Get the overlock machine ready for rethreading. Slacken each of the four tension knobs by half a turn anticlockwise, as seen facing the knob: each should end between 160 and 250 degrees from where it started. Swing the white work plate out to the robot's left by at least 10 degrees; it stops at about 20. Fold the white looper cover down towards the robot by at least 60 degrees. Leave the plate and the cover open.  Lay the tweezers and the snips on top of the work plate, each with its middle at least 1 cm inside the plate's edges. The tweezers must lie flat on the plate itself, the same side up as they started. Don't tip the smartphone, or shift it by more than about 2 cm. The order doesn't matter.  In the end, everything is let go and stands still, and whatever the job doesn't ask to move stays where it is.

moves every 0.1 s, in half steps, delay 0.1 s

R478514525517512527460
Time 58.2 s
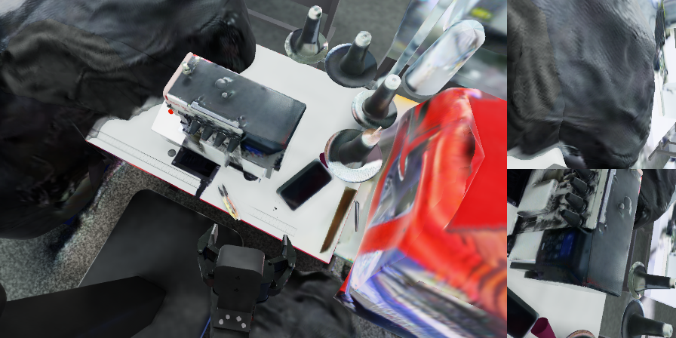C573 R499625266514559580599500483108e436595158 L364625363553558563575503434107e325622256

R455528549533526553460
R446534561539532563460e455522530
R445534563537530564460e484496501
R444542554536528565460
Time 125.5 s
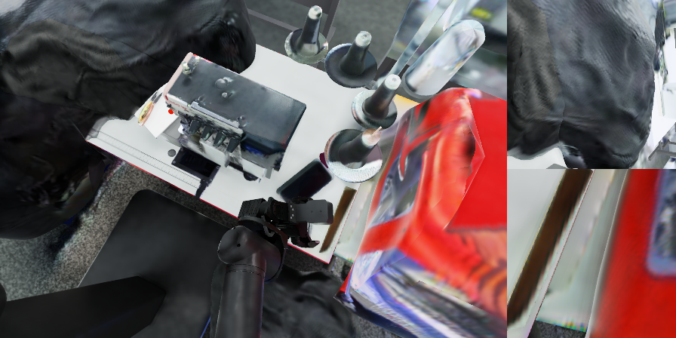C573 R543692271567574500505496400064e488610198 L364625363553558563575503434107e325622256

R492490491488434515472e552432435
R495488489489436516484
R500486488490436514494
R499486491489436512500
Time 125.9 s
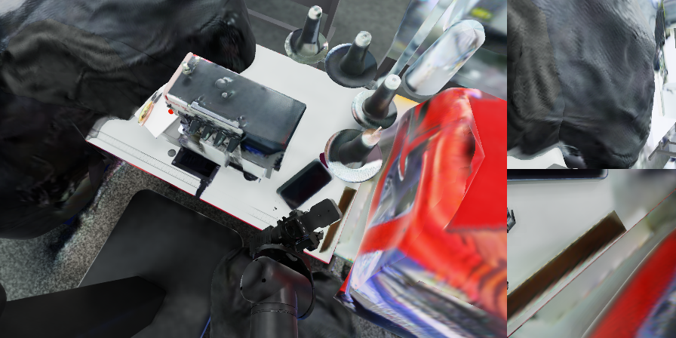C573 R541690271551582525553493415037e500595187 L364625363553558563575503434107e325622256

R496488490490436514500
R495490489490436514500
R497490488489436512500
R499490491489436512500
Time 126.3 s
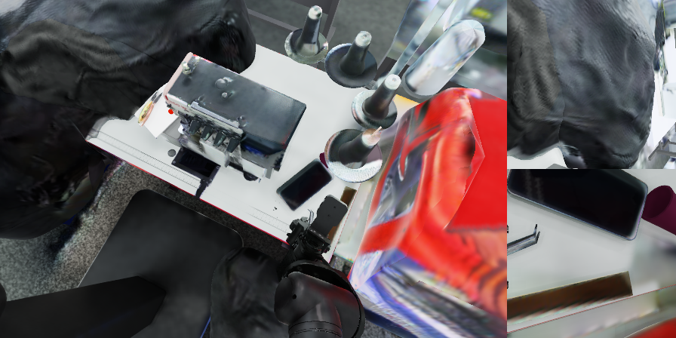C573 R538688270525589538587496451037e510580187 L364625363553558563575503434107e325622256

R502488492489436512500
R506492494494466506500
R511496498497494499500
hold
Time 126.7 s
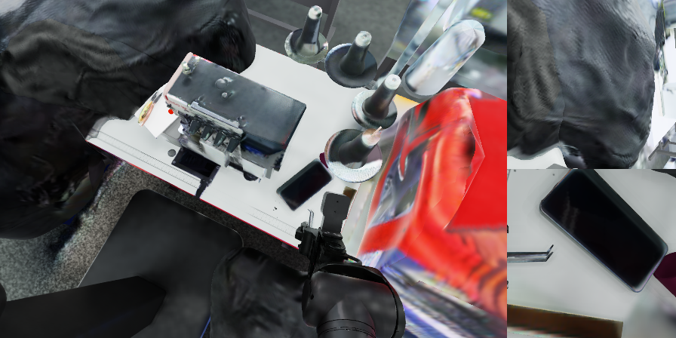C573 R539686269510592539597499477037e513575189 L364625363553558563575503434107e325622256

hold
hold
hold
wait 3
R501526509500494500487
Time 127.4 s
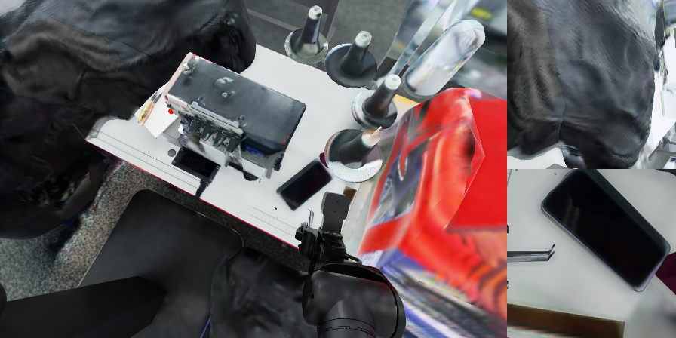C573 R539686269510592539597499477037e513577190 L364625363553558563575503434107e325622256

R504552518500488500487
R501550521501492502492
R504536521
R505522516
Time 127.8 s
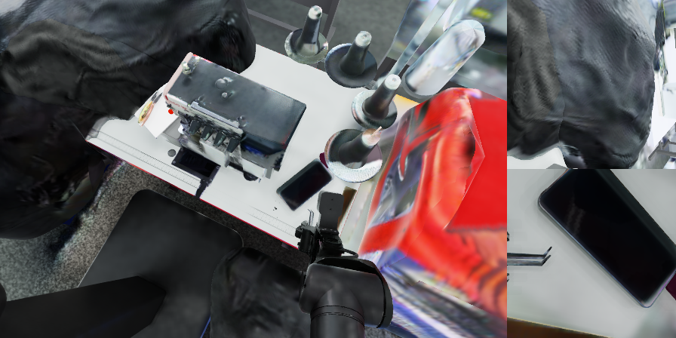C573 R539696272507592539599499483025e511584193 L364625363553558563575503434107e325622256

R501514509
R502506503
R502504503
R501502502500500500481
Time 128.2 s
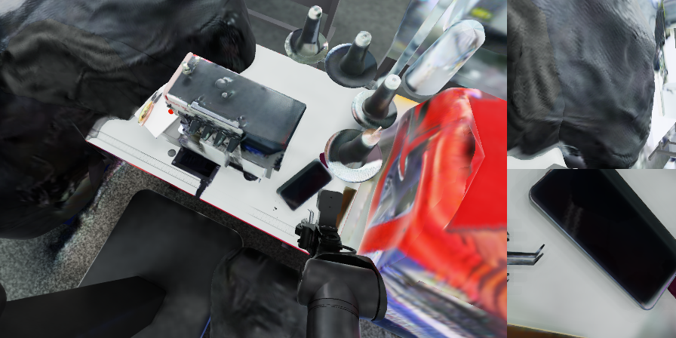C573 R540698273507592539599500483025e510587195 L364625363553558563575503434107e325622256

R498500501500500500481
R500500500500500500489
hold
hold
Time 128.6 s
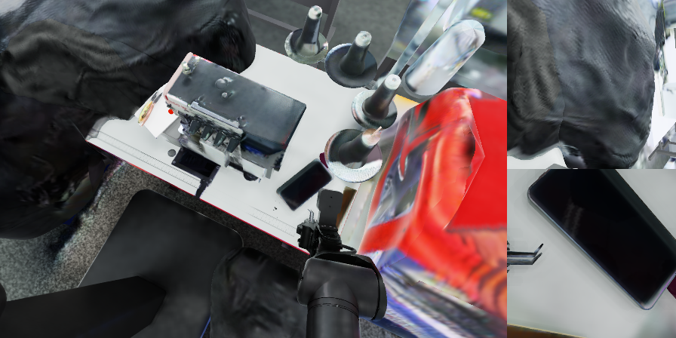C573 R540698273507592539599500483010e510587195 L364625363553558563575503434107e325622256

hold
R500492500
R500484500
R503464501
R503450501
R504464502
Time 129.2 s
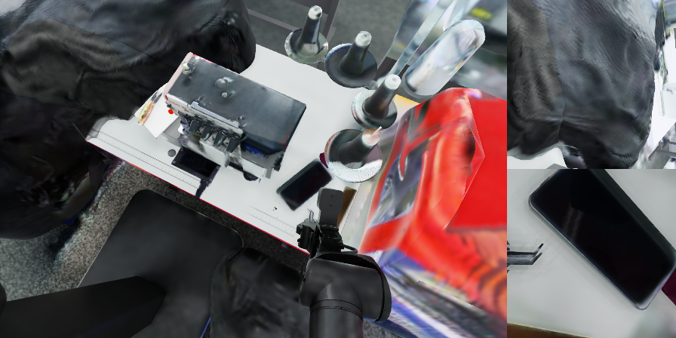C573 R539692273507592539598500483010e511584193 L364625363553558563575503434107e325622256

R503488501
hold
hold
hold
R466466495500504500491
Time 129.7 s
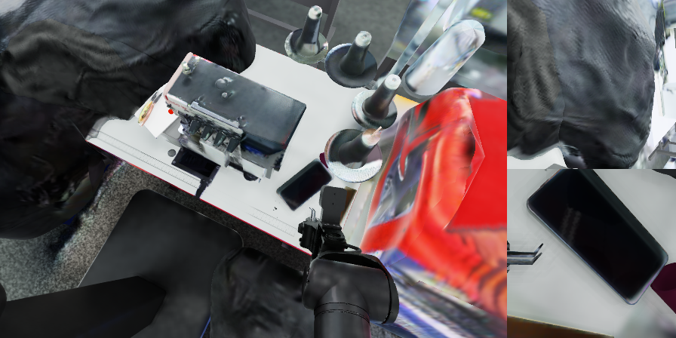C573 R539691273507592539599500483010e512579192 L364625363553558563575503434107e325622256

R430436489
R406434500500502500491
R398446509
R385462534501502502491
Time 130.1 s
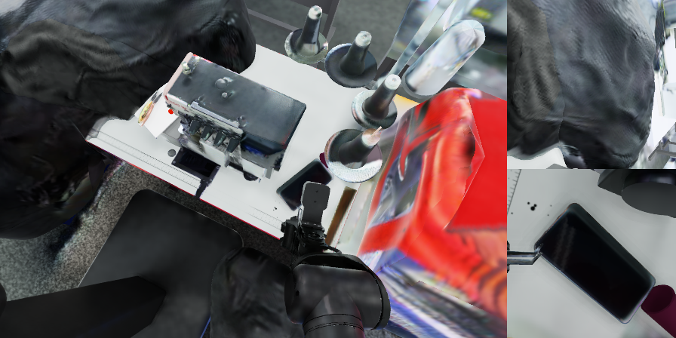C573 R522678273509592539598499479010e514574189 L364625363553558563575503434107e325622256

R380472553501504502491
R369476565502504503491e465594508
R372474570504504502491e455606518
R373474572505506504491
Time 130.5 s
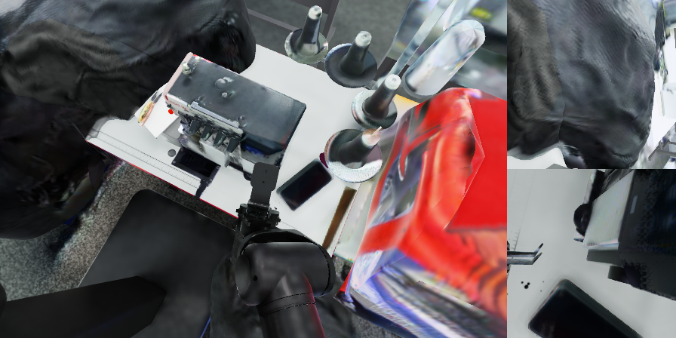C573 R498674283512592537597498475010e509585191 L364625363553558563575503434107e325622256

R373474572504504502491
R369476569504504502491
R368476568504504502491
R371478568502504503491
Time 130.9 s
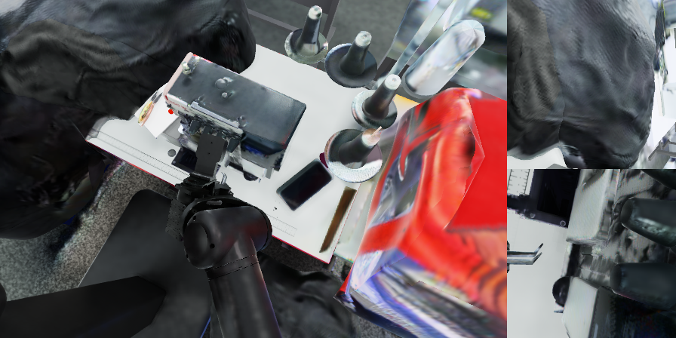C573 R473670296514592537595498470010e496604202 L364625363553558563575503434107e325622256

R374478571e409580580
R390482580502504503491e408566587
R401486587502506503491
R421490596
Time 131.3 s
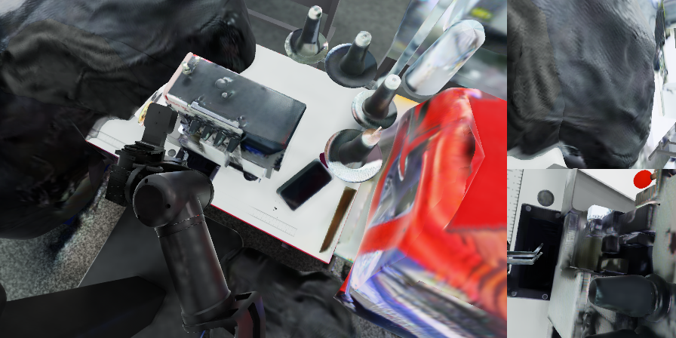C573 R451666311514592537594499466010e480617219 L364625363553558563575503434107e325622256

R429490603501502502491
R445490609
R450492613502502499491
R463500603502504499491
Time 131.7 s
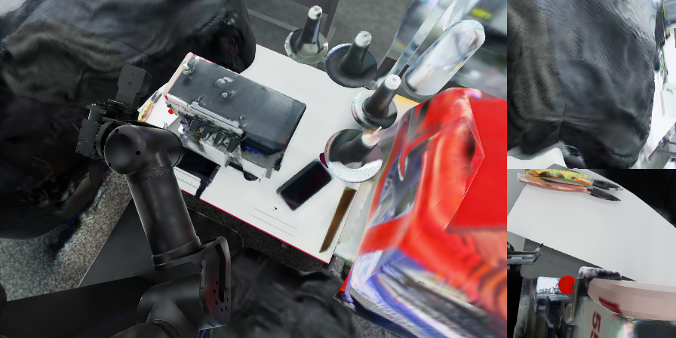C573 R439665333514592537594500465010e469618239 L364625363553558563575503434107e325622256

R470508589e488466587
R494526563e509466565
R515536547
R514534522
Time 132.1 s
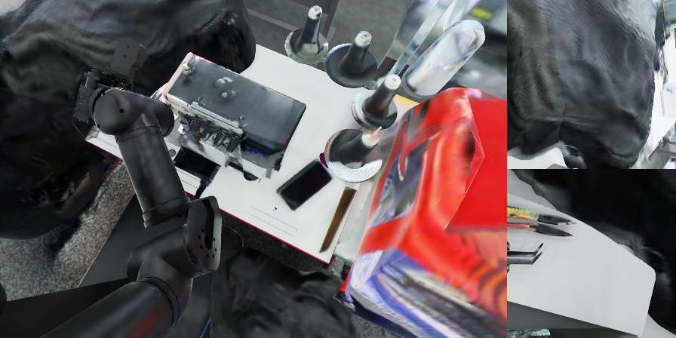C573 R436670347514592537593500464010e467614252 L364625363553558563575503434107e325622256

R504522507
R497514502e514490508
R498512501e518488510
R504506500501500497514
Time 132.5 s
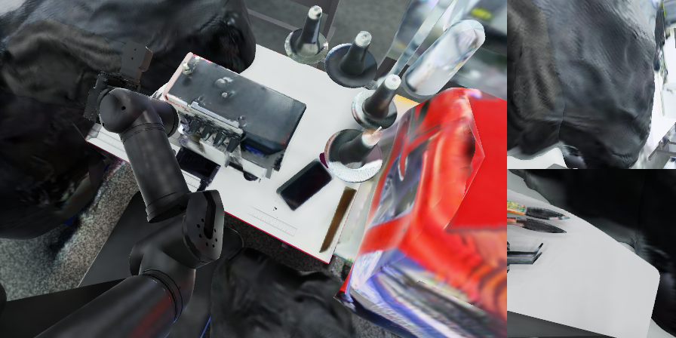C573 R436674348514592537593500464010e468612254 L364625363553558563575503434107e325622256

R503502498499500498513
R502500499500500500510
hold
hold
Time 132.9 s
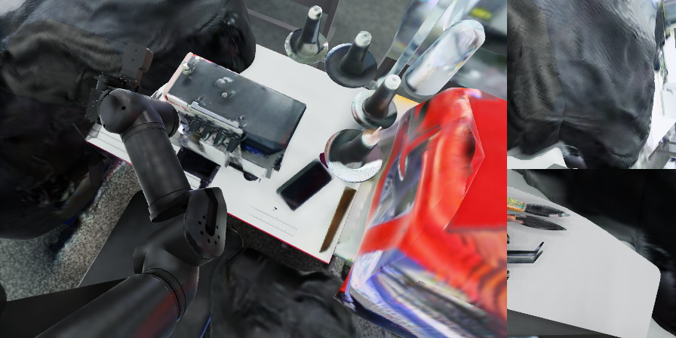C573 R437674348515592537593500463021e469612254 L364625363553558563575503434107e325622256

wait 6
R495476489
R492452476
R503456448506500499500
R519474420514500496500
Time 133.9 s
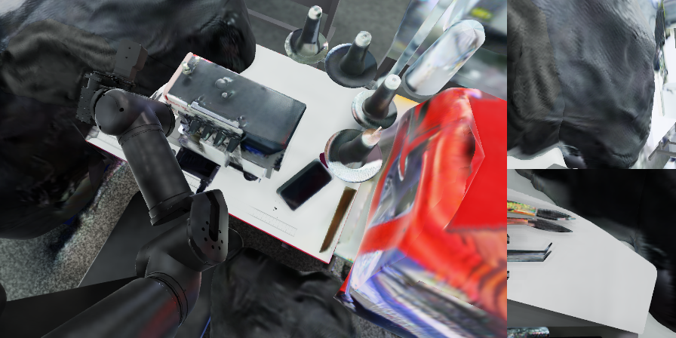C573 R436666343516591540593500464021e473613248 L364625363553558563575503434107e325622256

R534494403516500495500e560518392
R542500401516500492500e562506387
R560506418518504491540
R569512434519508493540
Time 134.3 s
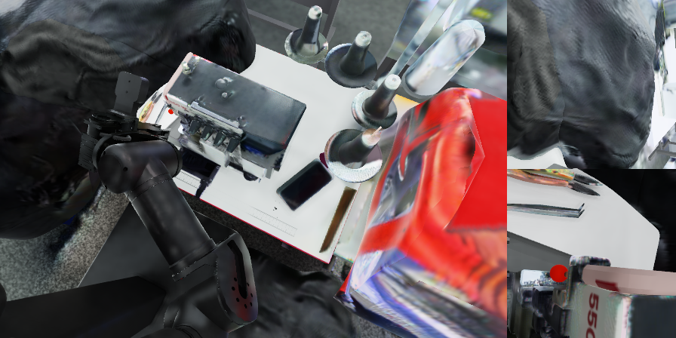C573 R446665325521583551593500462033e483615228 L364625363553558563575503434107e325622256

R589516450520510490540
R597518459520510490540
R589520473514510492531e516486431
R578526485510508494517e502494450
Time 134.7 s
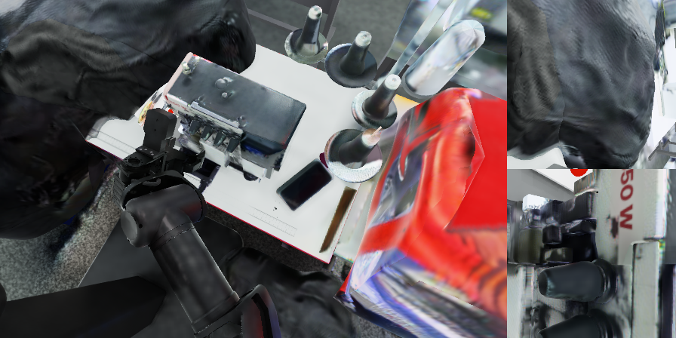C573 R464668318530573561590500456089e491612213 L364625363553558563575503434107e325622256

R558532506505506497505
R547540518
R527526525
R518514522
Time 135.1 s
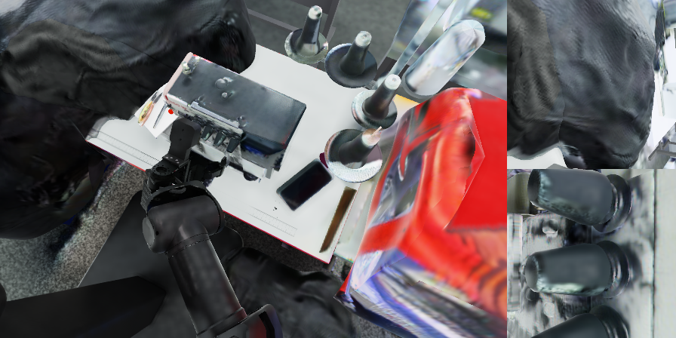C573 R473675320532572562589499455094e490612210 L364625363553558563575503434107e325622256

R509508515
R506504510
R503502505500502500468
R502500503500500500468
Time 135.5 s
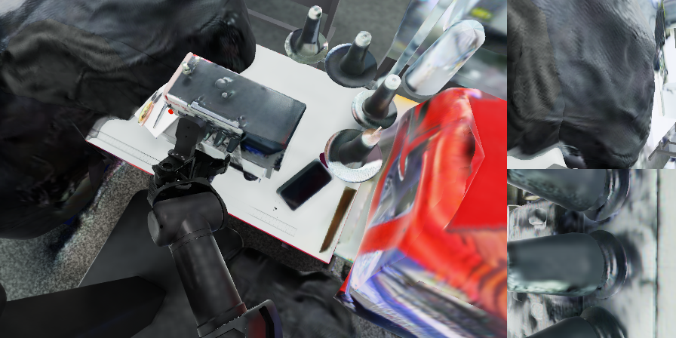C573 R474676322532572562589499454086e490612211 L364625363553558563575503434107e325622256

R502500503502500499477
R502498503503500501486
R502498503501500502486
R502498503500500500486
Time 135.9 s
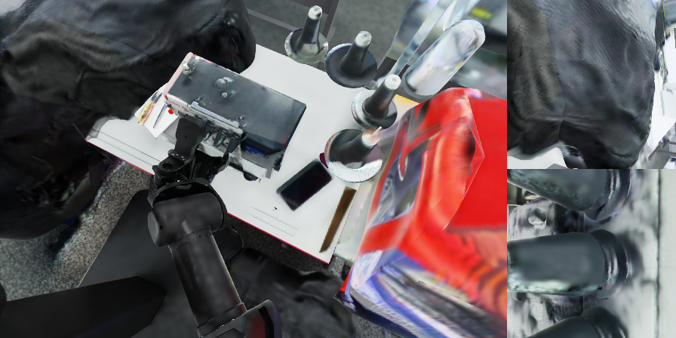C573 R474676322532571562589499454077e490612211 L364625363553558563575503434107e325622256

R502498503
hold
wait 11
R498498497510500496490
R495498491516500492490
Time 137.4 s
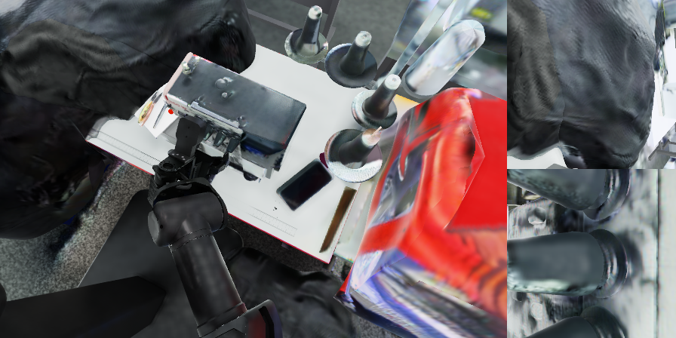C573 R474676321533569564589500454077e489613210 L364625363553558563575503434107e325622256

R491498482525502487490
R488498477533502484490
R485502472538500481490
R484504470540500480490
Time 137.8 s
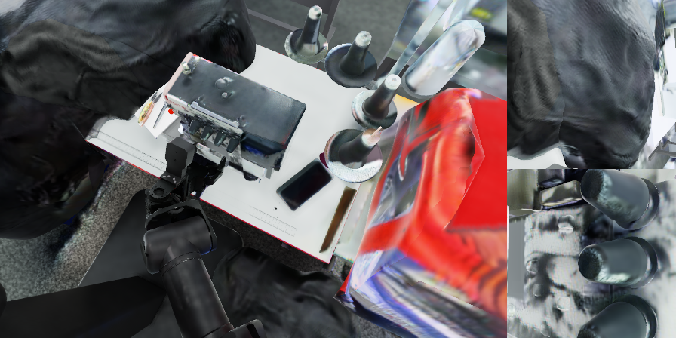C573 R472676317540549577589500454077e483615204 L364625363553558563575503434107e325622256

R483508468541502479490
R484512470541502479490e421532495
R484514470540500480490e412534514
R485516472538500481490
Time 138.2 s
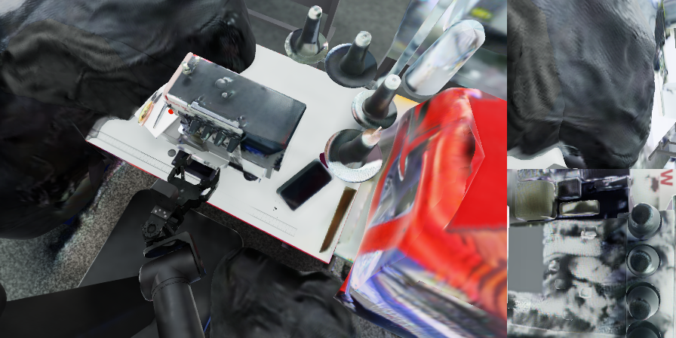C573 R469678312545517588589500454077e471620203 L364625363553558563575503434107e325622256

R485522472521502489490
R486526473505502497490
R487530475
R486534473
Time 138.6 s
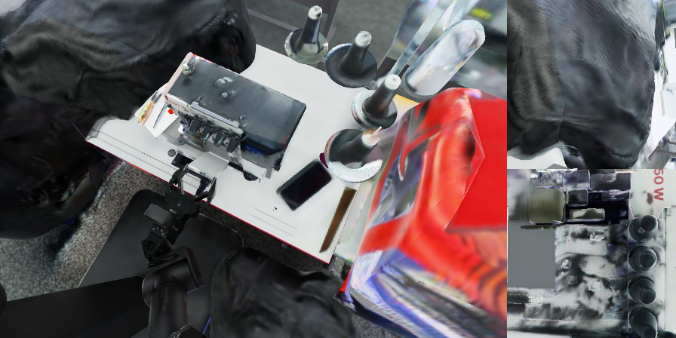C573 R467681307546505589589500454077e460624209 L364625363553558563575503434107e325622256

R488538477
R489538479
R491532485
R493528488
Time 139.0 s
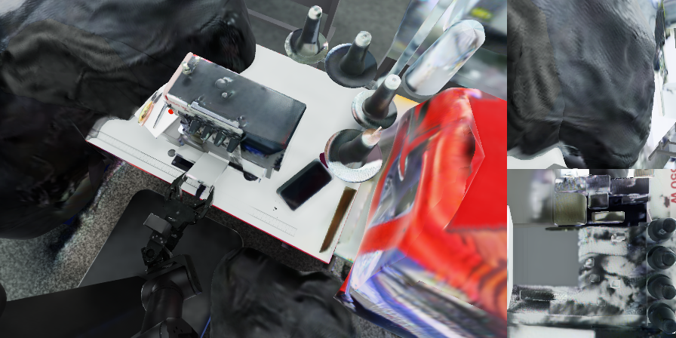C573 R465687303546505588589500454077e454625214 L364625363553558563575503434107e325622256

R496518493
R498508497
R497504499
R497504499
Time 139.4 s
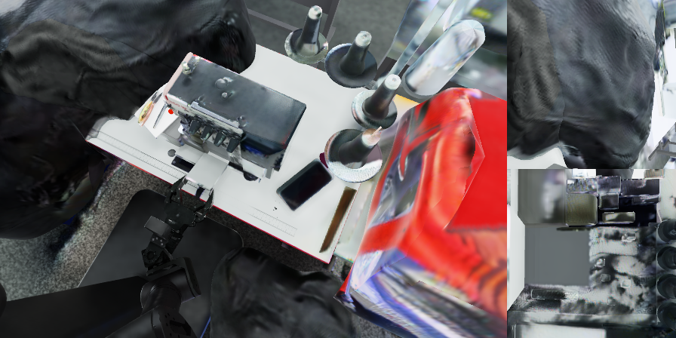C573 R464689303546506588589500453077e451625218 L364625363553558563575503434107e325622256

R499504498
hold
hold
hold
R497502499500500500518
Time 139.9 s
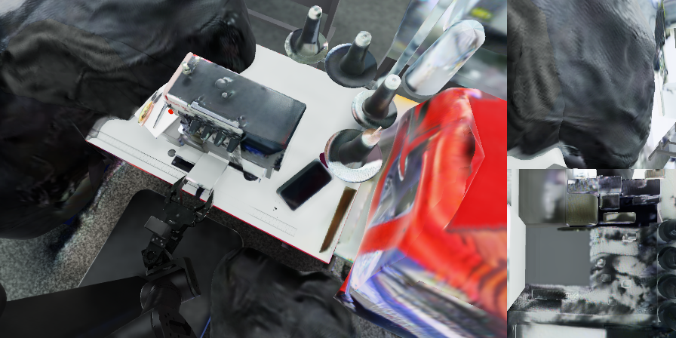C573 R464689303546506588589500454077e451625218 L364625363553558563575503434107e325622256

R497502499500500500518
R501496502501500502515
R503496501501500502505
R502498496
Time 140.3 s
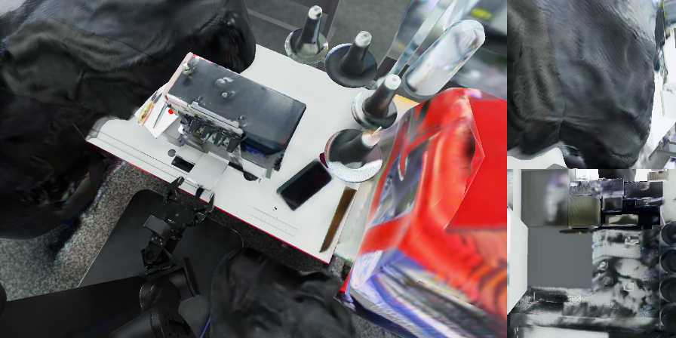C573 R464690303546506588589500454094e451625218 L364625363553558563575503434107e325622256

hold
hold
R494494490
R489488479
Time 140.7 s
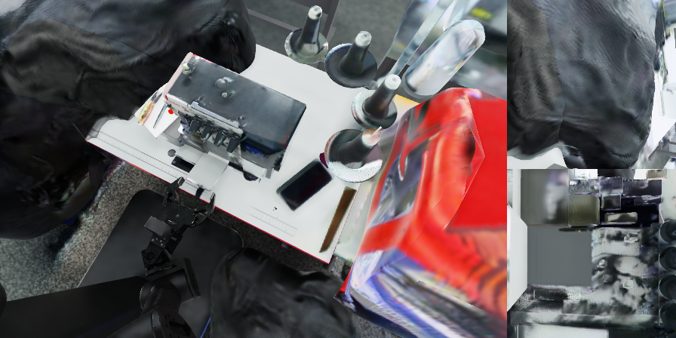C573 R464689302547506588588500453094e453625213 L364625363553558563575503434107e325622256

R488476470493498504500
R490464469485498507500
R491442463480500513500
R490430464474500516500
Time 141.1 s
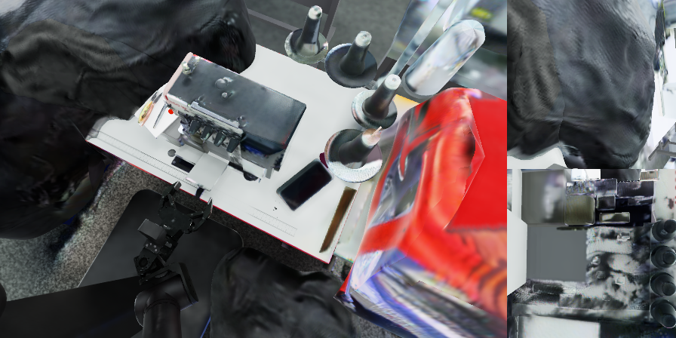C573 R463683296546517587588498453094e463621198 L364625363553558563575503434107e325622256

R491452477486498511500
R493480493
hold
hold
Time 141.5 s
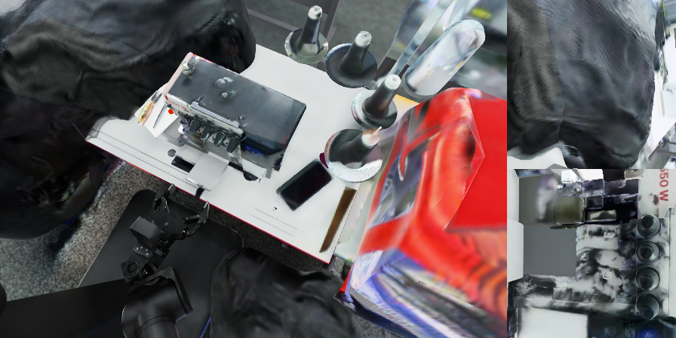C573 R462677294545525586589500454094e471616188 L364625363553558563575503434107e325622256

hold
hold
hold
hold
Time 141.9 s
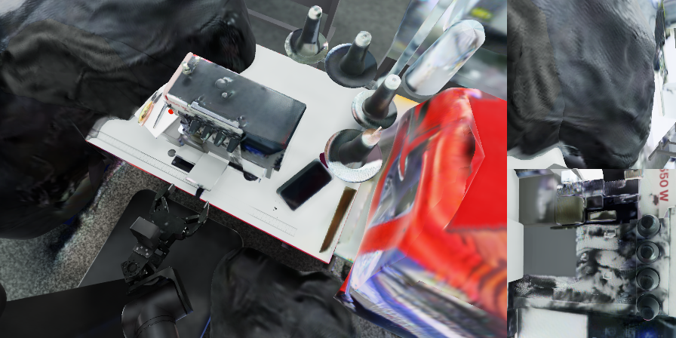C573 R462677294545525586589500454094e471616188 L364625363553558563575503434107e325622256

hold
hold
hold
hold
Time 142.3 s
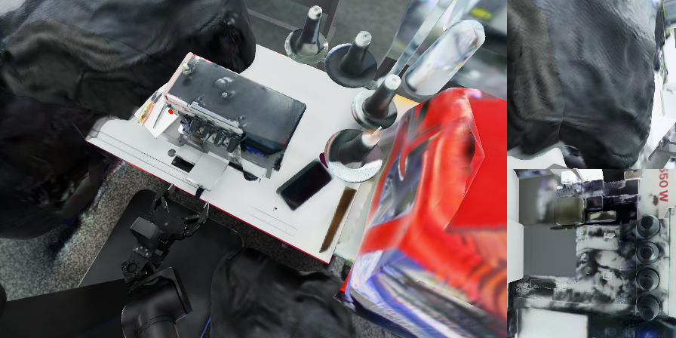C573 R462677294545525586589500454094e471616188 L364625363553558563575503434107e325622256

hold
hold
hold
hold
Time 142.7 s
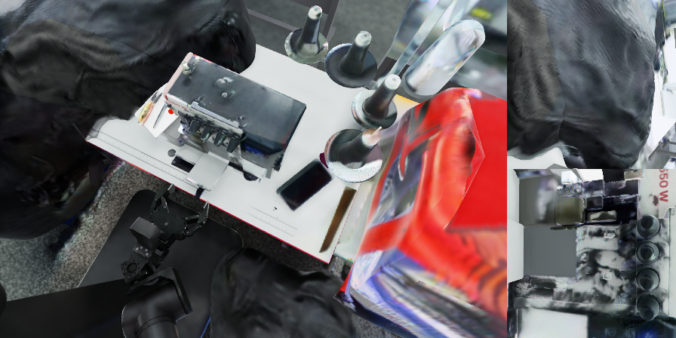C573 R462677294545525586589500454094e471616188 L364625363553558563575503434107e325622256

done
